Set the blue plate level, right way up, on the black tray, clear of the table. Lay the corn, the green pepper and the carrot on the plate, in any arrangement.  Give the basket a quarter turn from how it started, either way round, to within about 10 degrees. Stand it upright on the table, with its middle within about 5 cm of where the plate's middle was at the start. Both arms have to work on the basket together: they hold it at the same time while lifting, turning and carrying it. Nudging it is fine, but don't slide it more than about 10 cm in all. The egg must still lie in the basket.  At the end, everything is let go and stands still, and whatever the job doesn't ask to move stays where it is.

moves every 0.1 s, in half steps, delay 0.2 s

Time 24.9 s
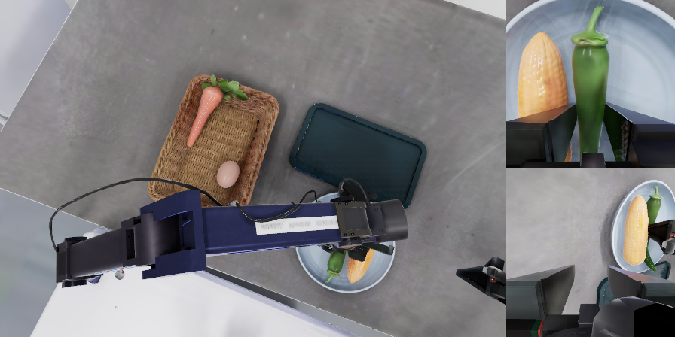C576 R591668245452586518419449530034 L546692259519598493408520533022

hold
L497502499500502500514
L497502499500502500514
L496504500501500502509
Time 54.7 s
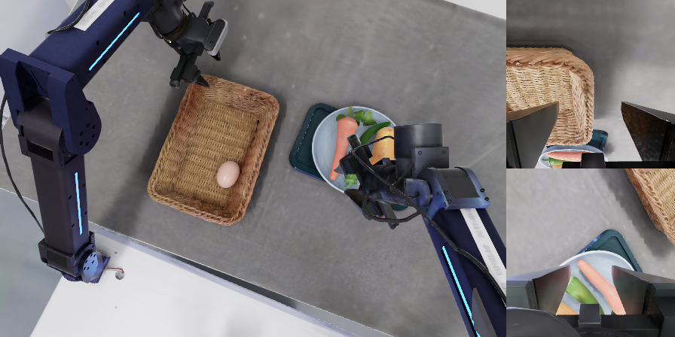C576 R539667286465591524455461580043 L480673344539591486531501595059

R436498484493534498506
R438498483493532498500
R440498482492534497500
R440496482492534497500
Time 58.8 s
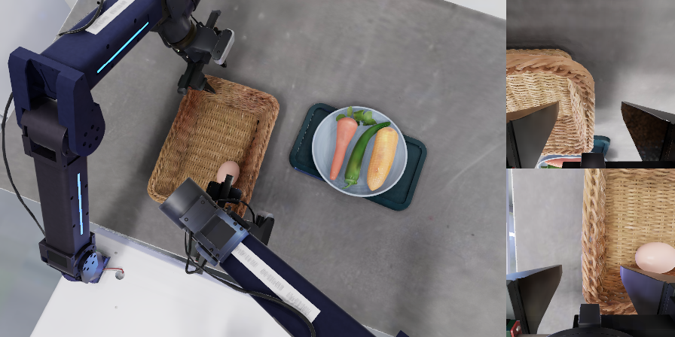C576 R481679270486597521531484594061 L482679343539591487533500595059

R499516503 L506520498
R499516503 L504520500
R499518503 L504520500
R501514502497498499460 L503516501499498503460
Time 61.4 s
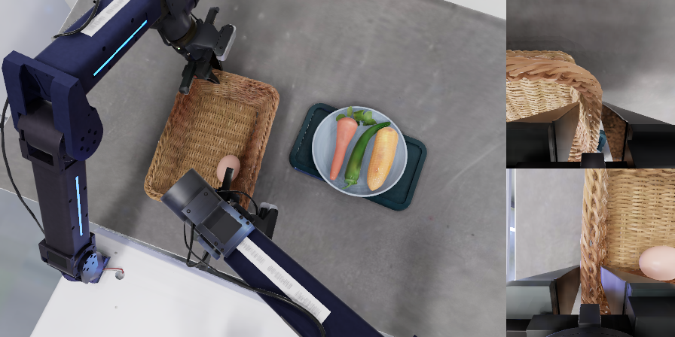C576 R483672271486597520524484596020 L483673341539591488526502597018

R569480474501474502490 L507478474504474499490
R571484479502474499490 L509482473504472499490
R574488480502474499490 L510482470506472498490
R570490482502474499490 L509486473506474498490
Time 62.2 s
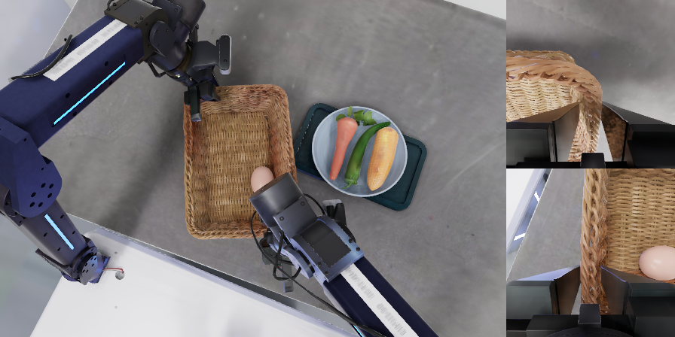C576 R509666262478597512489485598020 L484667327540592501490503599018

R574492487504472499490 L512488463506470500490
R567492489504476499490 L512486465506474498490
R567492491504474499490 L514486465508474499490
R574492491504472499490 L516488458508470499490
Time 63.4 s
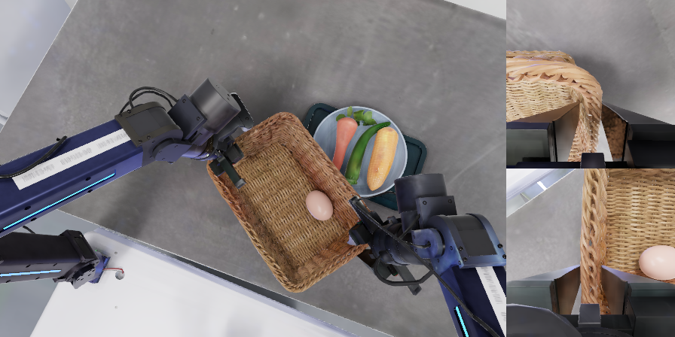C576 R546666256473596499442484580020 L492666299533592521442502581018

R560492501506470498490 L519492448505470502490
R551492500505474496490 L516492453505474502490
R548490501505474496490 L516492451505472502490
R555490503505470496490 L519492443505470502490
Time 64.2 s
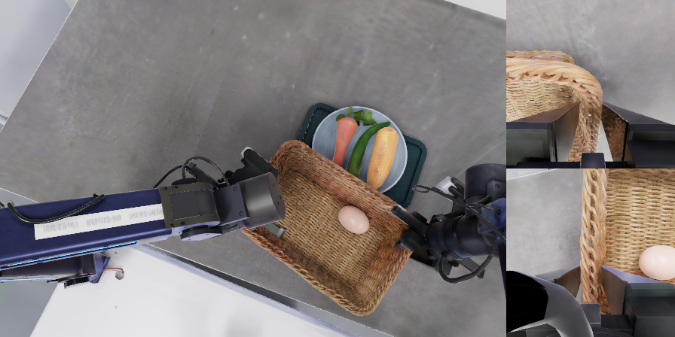C576 R566666255474596491419483556020 L500666278523592532418501557018

R541496501503474497490 L522500445503474501490
R541500501504472499490 L525504441503472503490
R537500501503476497490 L521504449503476503490
R524516501503482497490 L512520465503482501490
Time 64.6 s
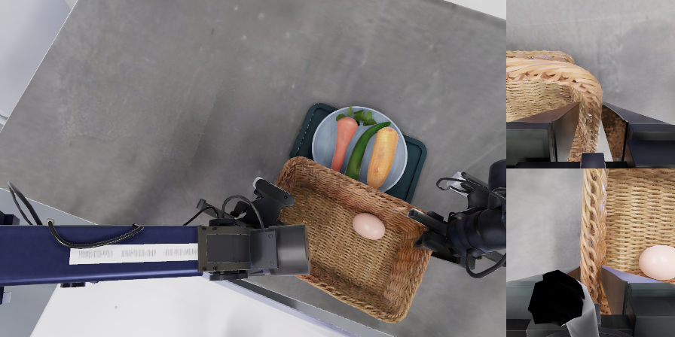C576 R575667256476596487410483541020 L506666267517592536409500542018

R518534502504486499490 L508536476503486503490
R511524502504492499490 L504528488503492503490
R505522502 L497528499
R499526503 L493530505
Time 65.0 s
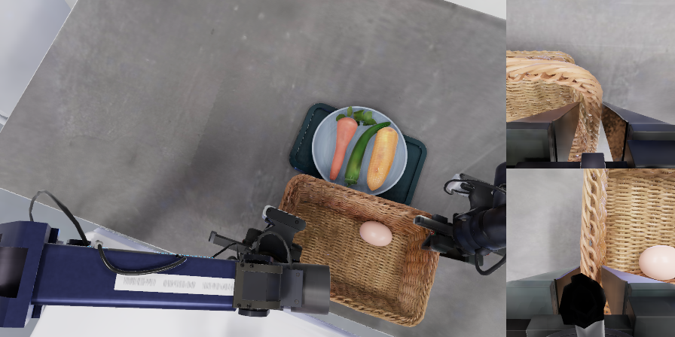C576 R580672256477596485406482530020 L510672259512592537405500531018

R501524504 L493528505
R501518504 L496522506
R501516502 L494520507
R501514502 L494518507
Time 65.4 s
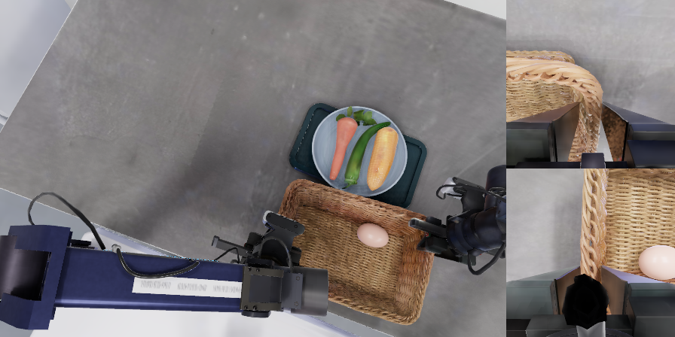C576 R580678256477596485406482529020 L511678258512592537405500530018

R501510502 L494514507
R501508502 L494512507
L494506507
R501502504 L494504507
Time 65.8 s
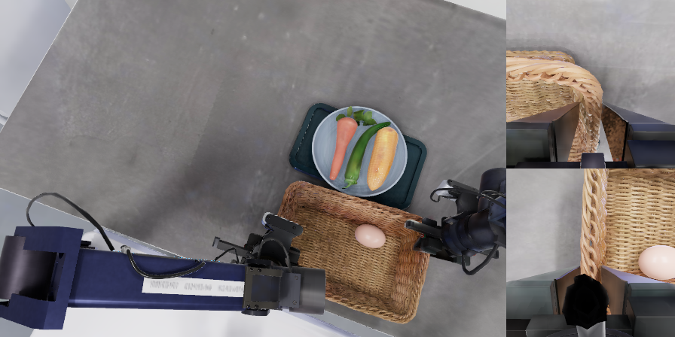C576 R580682256477596485406482529020 L510682258512592537405501530018

R501504502 L494508507
R503506501 L494510507
R504502499 L495508504
L494506502
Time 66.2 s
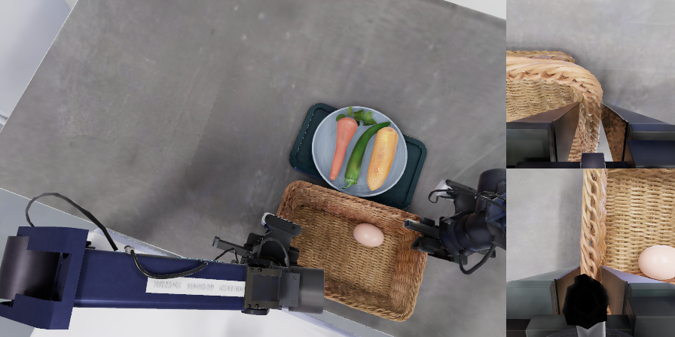C576 R580683256476596486406481529020 L510683259512591538405500530018

L497506503
L495506504
L494506502
L494506502
L495506504
L497506503
R504502499499500496527 L497506503501502504528
R504502499499500496527 L494506502501502502528
R504500499500500494520 L494504502501502504521
R507496502502500493500 L497494503
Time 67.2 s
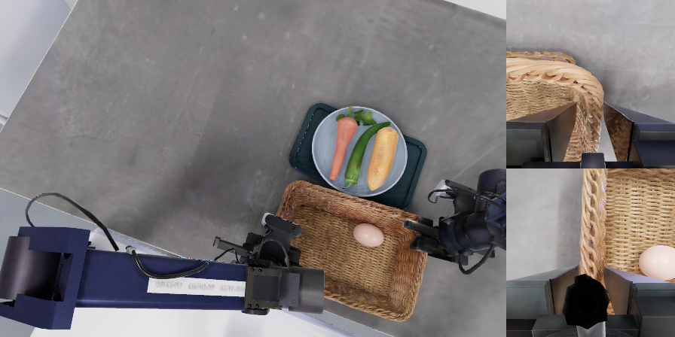C576 R579684256476596486406481529034 L510684259512592538405500530033

R504496500 L499494503
R503498501 L497496503
L499496503
R503488501 L498486501
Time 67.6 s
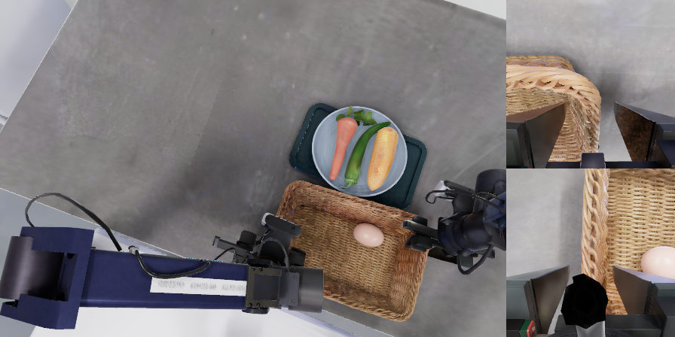C576 R580684256478597486406483529045 L510685259511592538405499531045

R503478501 L499478498
R504460500 L500458494
R506446500 L496446489
R506438500 L495438487
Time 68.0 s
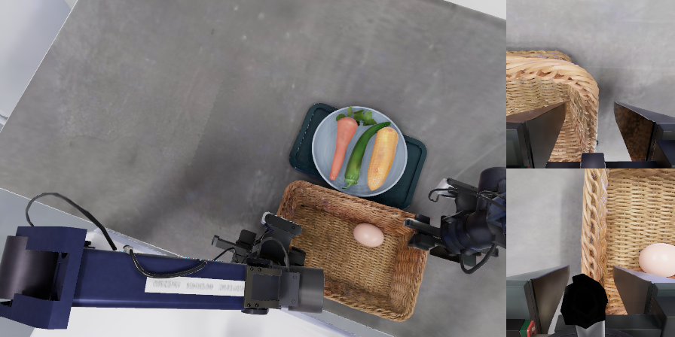C576 R580681257479597487406483529045 L510682259511592539405499531045

R506436498 L491440488
R503452497 L492456490
R502466495 L493470492
R500484494 L495486498
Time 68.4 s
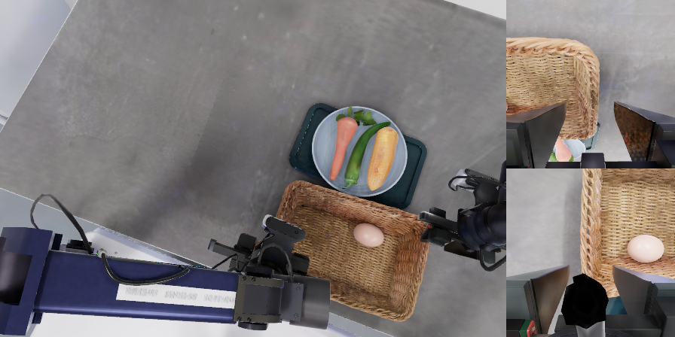C576 R582670258479597487406484530045 L510670256512591539405499532045

R500494496 L497494499
hold
hold
hold
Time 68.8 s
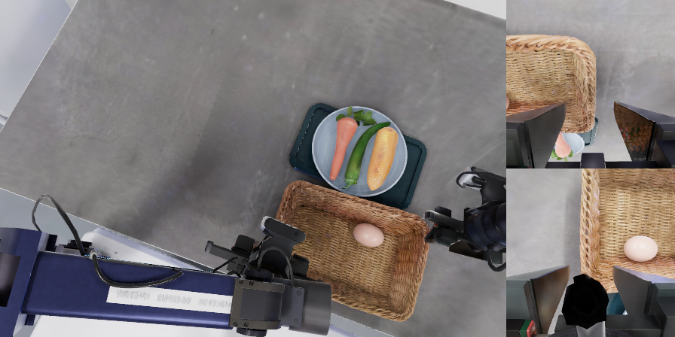C576 R582667258479597486406484530045 L509668256511591539405498532045

hold
hold
hold
hold
hold
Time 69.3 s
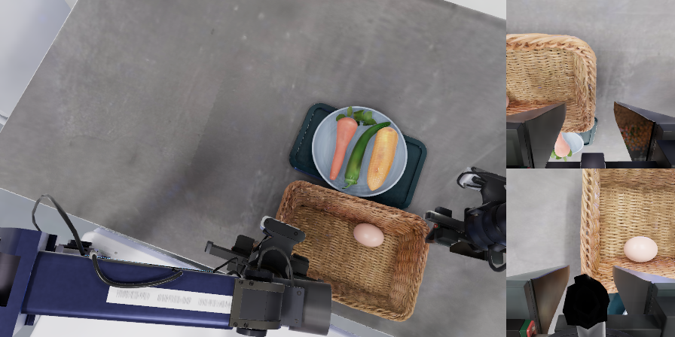C576 R582667257479597486406483529045 L509668256511591539405498531045

hold
hold
hold
hold
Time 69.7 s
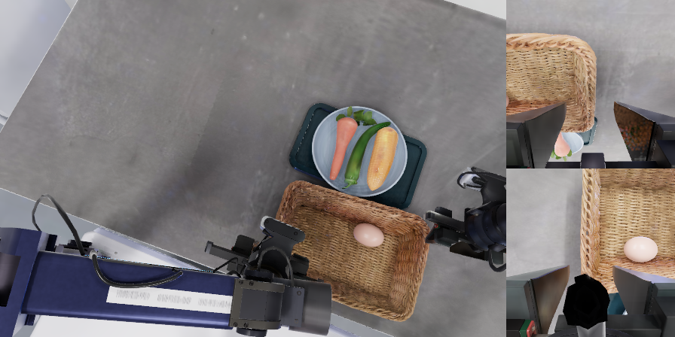C576 R582667257479597486406483529045 L509667256511591539405498531045

hold
hold
hold
hold
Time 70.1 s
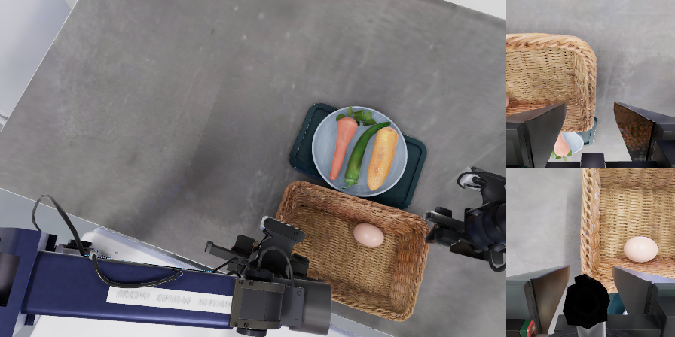C576 R582667257479597486406483529045 L509667256511591539405498531045

done
